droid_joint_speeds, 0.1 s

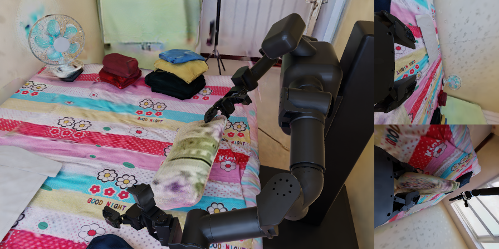R joints -14 -69 57 -123 18 -9 0, 330 -45 132, 41 85 -32, 60 2 80, 31. L joints -3 74 -22 -76 71 -15 -31, 547 492 196, 88 -40 -24, -41 -91 0, 82. Camera 174 968 969, 20 -75 -63, -97 -26 1

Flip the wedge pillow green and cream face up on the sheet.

[-0.16, 0.30, 0.07, 0.82, 0.79, -0.72, -0.46, 1.00, 0.00, 0.00, 0.00, 0.00, 0.00, 0.00, 0.00, 0.00]
